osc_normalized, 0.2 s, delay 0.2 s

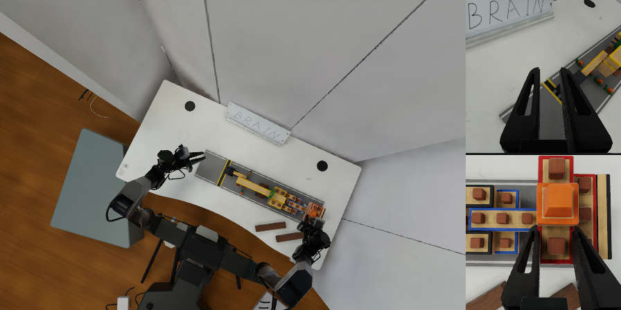R 331 -419 127, 70 2 -72, 1 -100 -1, 31. L 386 176 214, 64 -70 -31, -66 -71 24, 22. Camera 330 -4 1430, 10 4 -99, 41 -91 0

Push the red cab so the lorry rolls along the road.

[0.002, -0.031, 0.000, -0.014, -0.001, -0.011, 0.48, 0.000, 0.000, 0.000, 0.000, 0.000, 0.000, 0.57]
